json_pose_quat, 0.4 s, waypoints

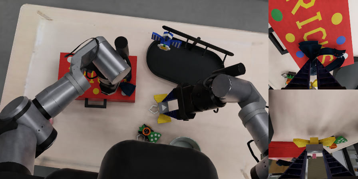R 302 -77 66, -14 56 -82, -97 -25 0, 40. L 363 104 85, 0 0 -100, 97 -26 0, 16. Camera 137 10 1222, 18 2 -98, 14 -99 0
{"right": {"position": [0.302, -0.077, 0.066], "rotation": [0.186, -0.755, 0.582, 0.239], "gripper": 0.040}, "left": {"position": [0.363, 0.104, 0.085], "rotation": [0.002, -0.794, -0.608, -0.001], "gripper": 0.016}}

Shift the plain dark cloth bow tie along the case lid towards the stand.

{"right": {"position": [0.303, -0.077, 0.056], "rotation": [0.186, -0.754, 0.583, 0.239], "gripper": 0.000}, "left": {"gripper": 0.009}}
